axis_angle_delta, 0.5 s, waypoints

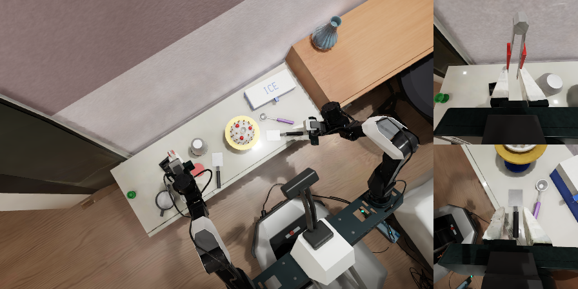R 350 -210 114, 42 64 -64, 84 -55 0, 35. L 557 257 186, 90 -10 -43, -10 -99 1, 20. Camera 350 197 1418, 12 -8 -99, -59 -81 0

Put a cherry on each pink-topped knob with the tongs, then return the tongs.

right gripper: 3.5
left position: 0.8 5.0 -8.5; rotation: 0.03 0.06 1.00 11.2; gripper: 1.9
